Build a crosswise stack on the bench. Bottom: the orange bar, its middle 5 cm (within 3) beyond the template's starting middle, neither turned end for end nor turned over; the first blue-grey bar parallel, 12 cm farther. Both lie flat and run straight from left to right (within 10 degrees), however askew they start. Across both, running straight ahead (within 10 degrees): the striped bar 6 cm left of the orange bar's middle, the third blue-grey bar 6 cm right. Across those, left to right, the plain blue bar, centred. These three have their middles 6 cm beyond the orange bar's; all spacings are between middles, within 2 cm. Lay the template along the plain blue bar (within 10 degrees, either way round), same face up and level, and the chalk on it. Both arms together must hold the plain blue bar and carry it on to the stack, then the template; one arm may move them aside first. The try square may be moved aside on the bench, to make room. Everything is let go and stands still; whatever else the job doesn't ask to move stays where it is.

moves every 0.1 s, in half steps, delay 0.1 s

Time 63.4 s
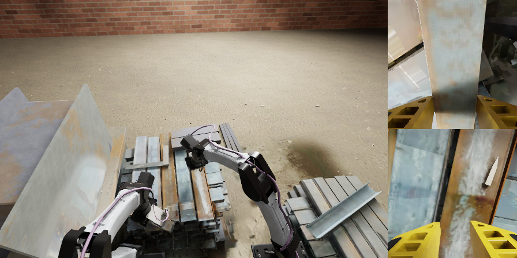C545 R499703381487595530592500539029 L449705318501600500464500407039

L498500498500500500462
L500500498500500500462
R500490500 L500486498
R500480500 L500472498
R500454500 L498454500
R498428502 L500438502
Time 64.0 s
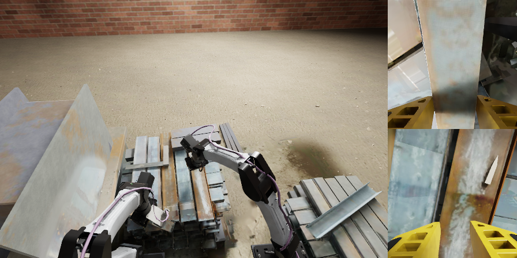C545 R500702380488595529592499539029 L449704317500600498464498407039

R504404501502496502500 L508444512504496501490
R518396493500494502500 L516460515504494501490
R541404475498486500500 L532478524500482500490
R557404467498480500500 L548484537500472500490
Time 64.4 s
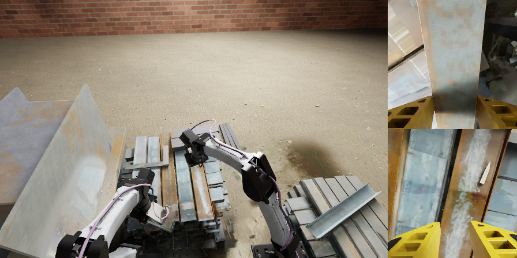C545 R500692380487595528591500541029 L451699318501600499465499406039

R569408468498476500500 L558484551502466500490
R576428463496474497500 L564484562506458499490
R576450459494470497500 L569482569508454499490
R573464454493470495500 L570484572508452499490
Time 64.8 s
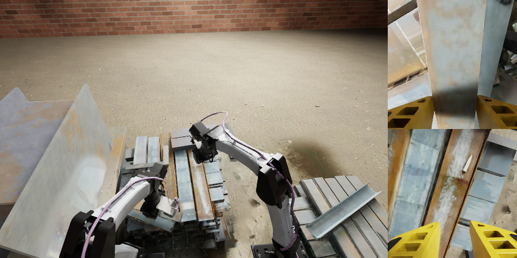C545 R510680376485595527587500549029 L459699323499600496475496403039

R571472456494468497500 L574484572511452498490
R569478457496468497500 L575484570511450498490
R569484457496468497500 L573484568509452497490
R571484458498466500500 L570492565509454497490
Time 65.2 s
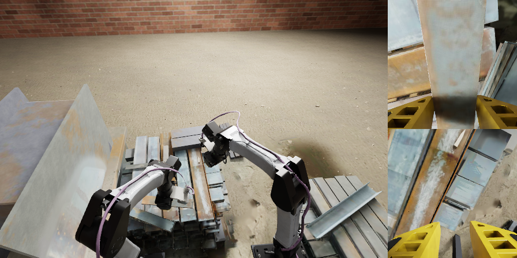C545 R522678370485597521581500559029 L471699333499600497493497400039

R575486457498464500500 L566498563507456497490
R566486461498466500500 L556500553506462499490
R564486461498466500500 L540518540507472497490
R565490457498464500500 L525534529509480497490
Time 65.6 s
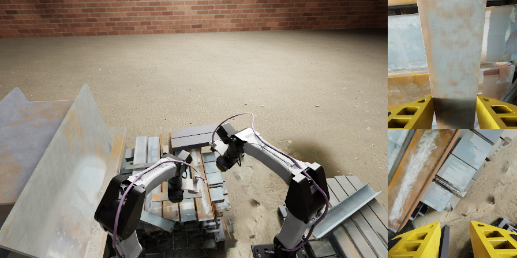C545 R535677364483597517571500571029 L480701341499600497512497401039

R563492456496466499500 L515540521507486497490
R558490460498468500500 L510542514506490499490
R547490466498470500500 L508534514506494499490
R541494467498474500500 L510524514507496497490
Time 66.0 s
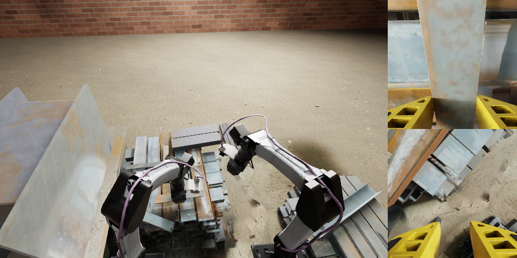C545 R545677360483598514562500578029 L481707341499600497516497401039

R534494470498478500500 L507518516507496497490
R527494472498480500500 L508514514506496499490
R520492477498484502500 L506512511504496499490
R516492478498486502500 L504510509
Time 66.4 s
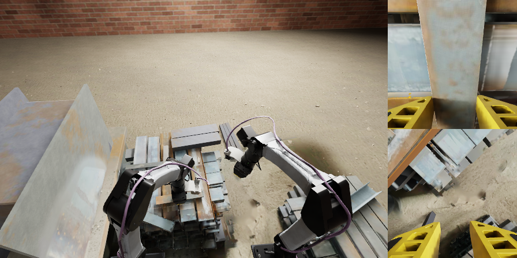C545 R550677357483598512555499583029 L482710342500600498516498401039

R516494478496488501500 L505510507
R516494478496490501500 L503512507
R516494478496490501500 L503512507
R516494478498490502500 L505512507
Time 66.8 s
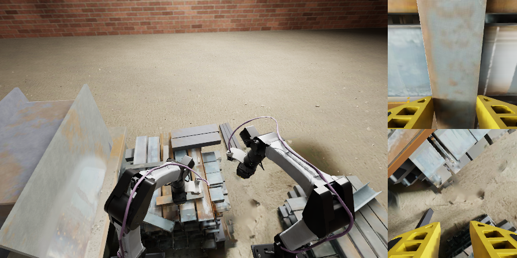C545 R553677356483598511551499586029 L482712342500600498517499401039

R509494481498492502500 L504506509
R505494483497494504500 L504504509
R502494486 L505500507
R502494486 L503500507
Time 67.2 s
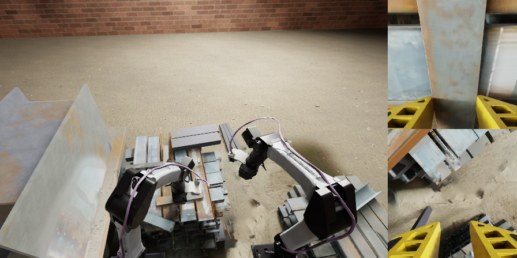C545 R554677355483598510549499587029 L482713342500600499517499401039

R500492488 L503500507
R500492488 L503500507
R500494488 L503500505
R501496492 L501500504
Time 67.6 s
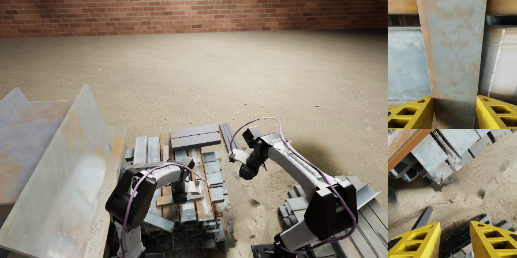C545 R554677354482598510548500587029 L482713342500600499517499402039

R501498496
hold
hold
hold
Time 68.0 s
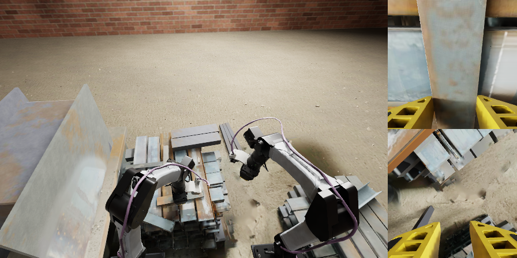C545 R554676353481598509548501588029 L482713343501600500518499402039

hold
L500500502502500500521
L500500502502500500521
L500500502502500500520
hold
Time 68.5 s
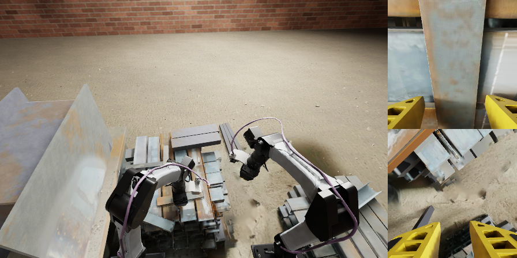C545 R554676353481598509548501588029 L482713343501600500518500402059

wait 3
L498488498
L498478498
L496448497
L496420497500502500500
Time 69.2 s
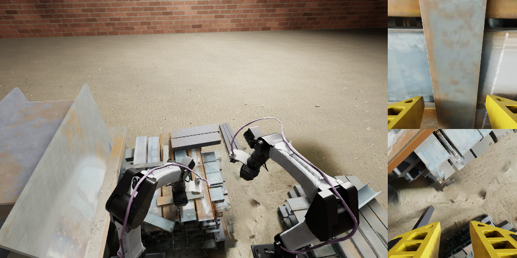C545 R554676353481598509548501588029 L482713343500600500518500402059

L478398486502510498500
L457392468502520498500
L433422445498530502500
L418452435495534503500
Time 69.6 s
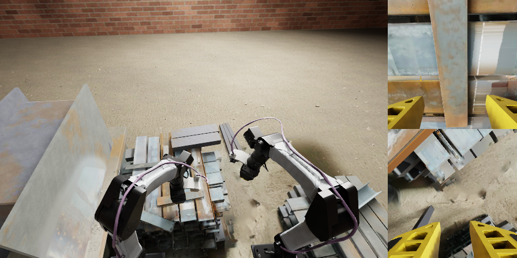C545 R554676353481598509548501588029 L479698341502600504512504401059

L417480430491536506500
L419492431491540504506
L424494438495542503506
L427494440498540502500
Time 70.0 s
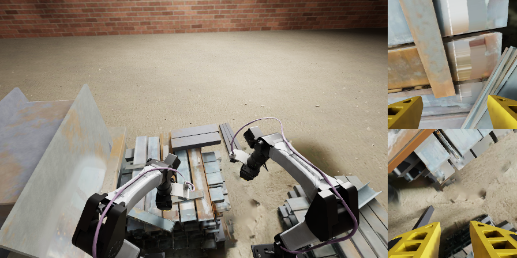C545 R554676353481598509548501588029 L468696332501600501499501400063

L435494446498538502500
L443496453498536500500
L453498457496532501500
L462498463496528501500
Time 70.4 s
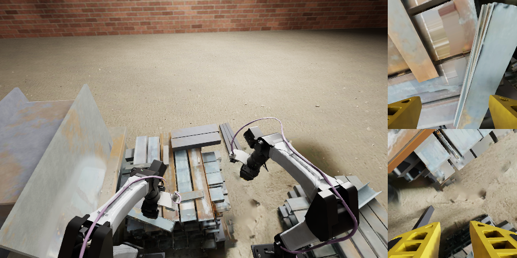C545 R554676353481598509548501588029 L458696325501600502484502401065

L470498466496524501500
L473498471496520499500
L476498473496516499500
L480498476496514499500
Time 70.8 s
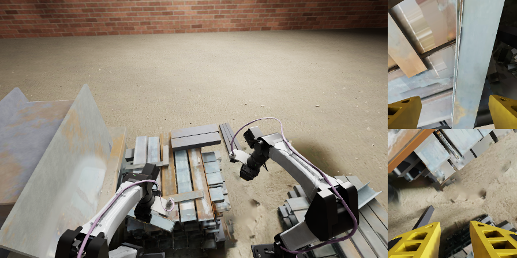C545 R554676353481598509548501588029 L453695322500600502475502403065

L484498477494512499500
L484500475494512499500
L482500474494512499500
L486500475496510499500
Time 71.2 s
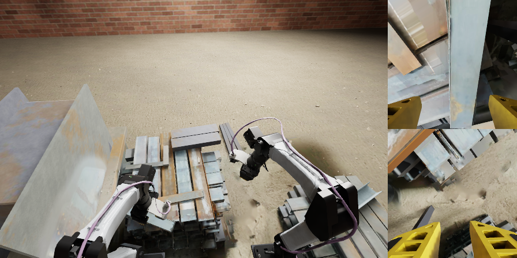C545 R554676353481598509548501588029 L451695320500600502471502404065

L491498480496506499500
L497498485496504499500
L497498485494504499500
L497498485
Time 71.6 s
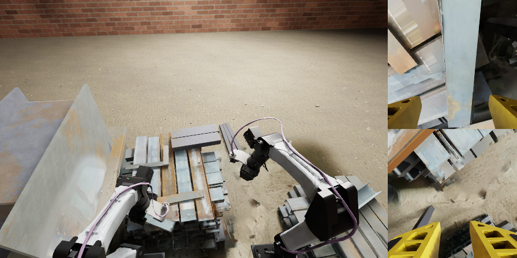C545 R554676353481598509548501588029 L450695319500600502468502405065

L496498487
L498498489
L501498494
L503498496
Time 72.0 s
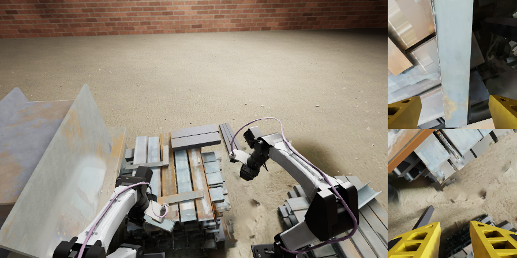C545 R554676353481598509548501588029 L449695318500600500467500406065

hold
hold
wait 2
L502518502
L502534502
